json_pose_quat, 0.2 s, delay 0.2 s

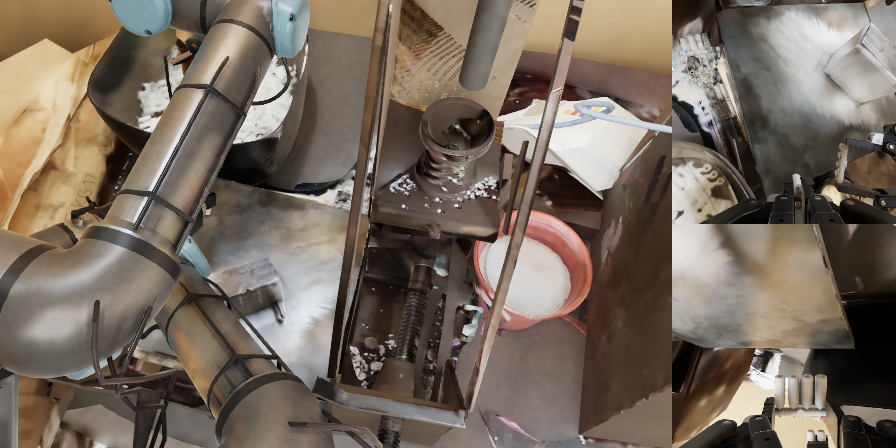R 586 262 104, 75 -52 -41, 49 85 -18, 45. L 665 251 134, -40 -6 -92, -87 35 35, 9. Camera 136 -42 968, 45 9 -89, 19 -98 0
{"right": {"position": [0.586, 0.262, 0.104], "rotation": [0.501, 0.170, 0.822, -0.212], "gripper": 0.045}, "left": {"position": [0.665, 0.251, 0.134], "rotation": [0.184, 0.562, -0.802, -0.090], "gripper": 0.009}}

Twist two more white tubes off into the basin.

{"right": {"gripper": 0.004}, "left": {"position": [0.782, 0.270, 0.038], "rotation": [0.160, 0.590, -0.766, 0.199], "gripper": 0.000}}
